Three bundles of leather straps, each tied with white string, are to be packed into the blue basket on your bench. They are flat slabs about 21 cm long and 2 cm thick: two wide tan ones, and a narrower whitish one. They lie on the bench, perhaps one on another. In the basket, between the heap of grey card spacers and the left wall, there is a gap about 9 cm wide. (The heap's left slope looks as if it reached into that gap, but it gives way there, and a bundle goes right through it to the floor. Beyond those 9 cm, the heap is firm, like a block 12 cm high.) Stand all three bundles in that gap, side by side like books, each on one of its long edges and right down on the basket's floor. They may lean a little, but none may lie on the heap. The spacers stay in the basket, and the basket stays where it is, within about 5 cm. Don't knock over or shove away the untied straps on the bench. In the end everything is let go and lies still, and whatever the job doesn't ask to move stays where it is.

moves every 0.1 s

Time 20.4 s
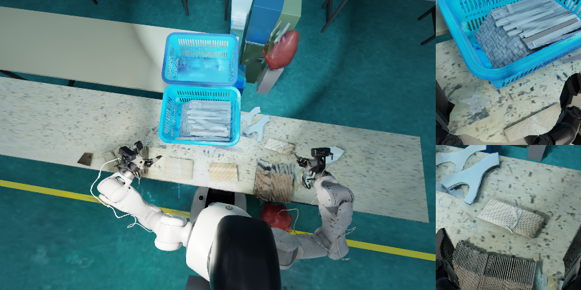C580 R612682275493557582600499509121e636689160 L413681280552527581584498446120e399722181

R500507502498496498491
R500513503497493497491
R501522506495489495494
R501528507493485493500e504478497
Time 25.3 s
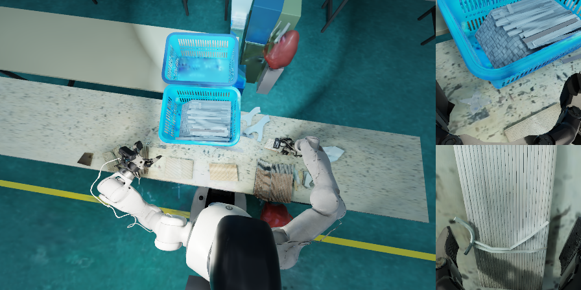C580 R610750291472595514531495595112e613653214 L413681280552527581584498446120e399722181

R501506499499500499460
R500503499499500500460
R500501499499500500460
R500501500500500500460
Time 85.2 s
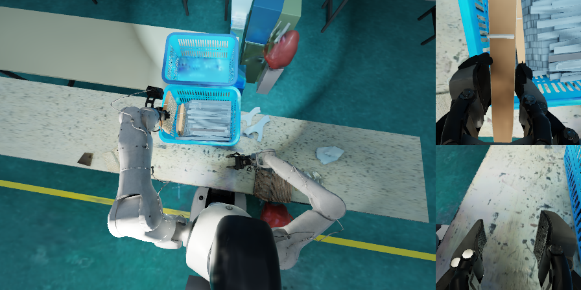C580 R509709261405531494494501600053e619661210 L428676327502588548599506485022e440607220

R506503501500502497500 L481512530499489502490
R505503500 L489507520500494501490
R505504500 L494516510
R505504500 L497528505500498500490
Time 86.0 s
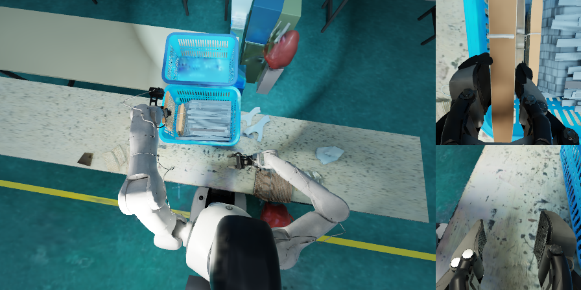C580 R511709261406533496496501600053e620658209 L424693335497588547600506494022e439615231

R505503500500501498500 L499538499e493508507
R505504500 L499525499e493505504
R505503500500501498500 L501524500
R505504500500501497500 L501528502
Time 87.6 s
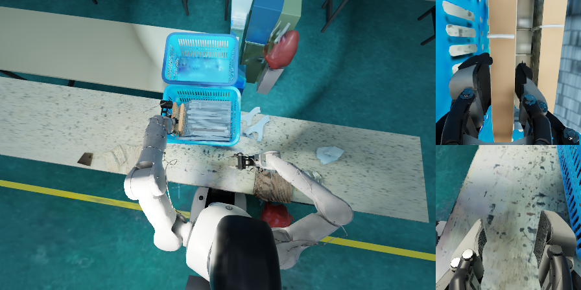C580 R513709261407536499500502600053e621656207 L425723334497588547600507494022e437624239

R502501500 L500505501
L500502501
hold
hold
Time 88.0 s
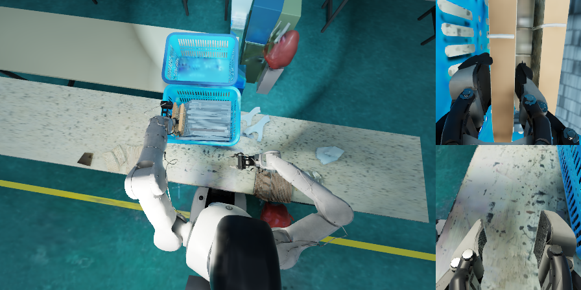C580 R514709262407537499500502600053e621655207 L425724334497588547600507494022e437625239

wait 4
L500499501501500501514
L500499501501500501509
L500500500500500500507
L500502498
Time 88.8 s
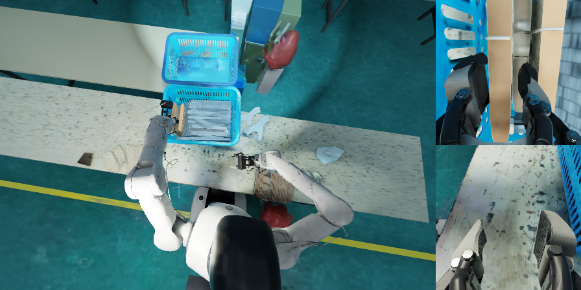C580 R514709262407537499500502600053e620655207 L425723335497588548600507494030e437624239

L500502498
L500502498
L500494498
L501486499
L502469501
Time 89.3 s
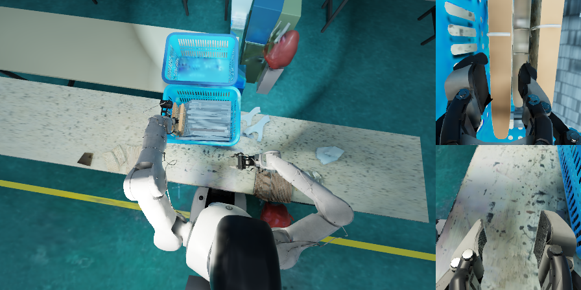C580 R514709262407537499500502600053e620655207 L425720334497589546600507494030e437623238

L503458501
L504446503
L504442503
L502462503e494489488
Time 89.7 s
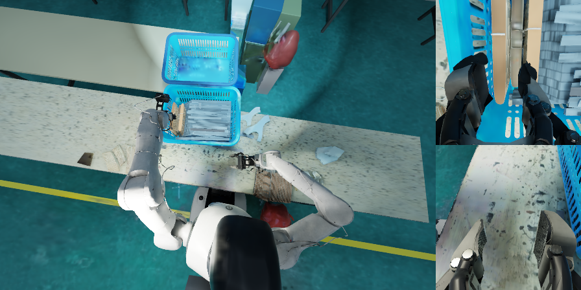C580 R514709262407537499500502600053e620655207 L427701334496588547600507494030e437617232

L501485503e493496495
hold
hold
hold
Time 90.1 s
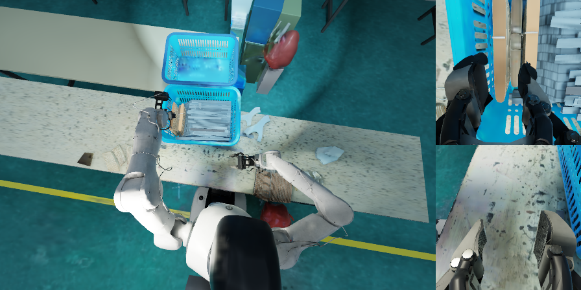C580 R514709262407537499500502600053e620655207 L427699335497588548600507494030e436616231

hold
hold
hold
hold
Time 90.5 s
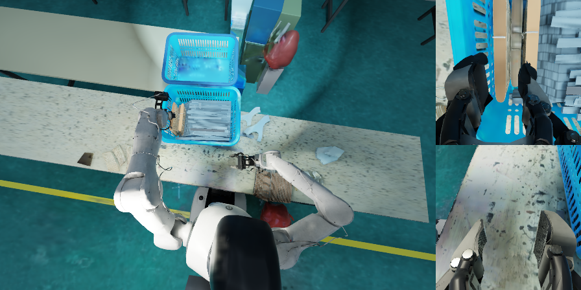C580 R514709262407537499500502600053e620655207 L427699335497588547600507494030e436616231

hold
hold
hold
hold
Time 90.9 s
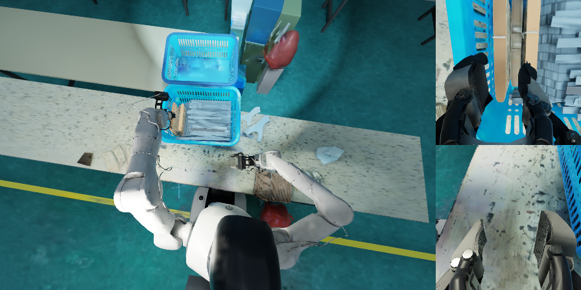C580 R514709262407537499500502600053e620655207 L427699335497588547600507494030e436616231

hold
hold
hold
hold
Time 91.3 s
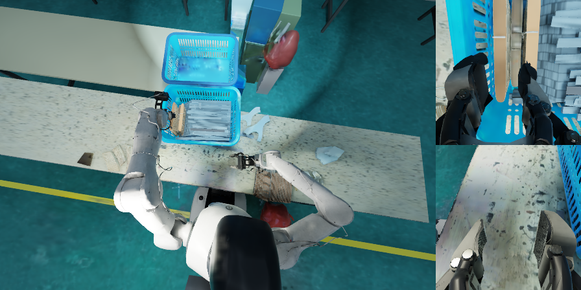C580 R514709262407537499500502600053e620655207 L427699335497588547600507494030e436616231

done
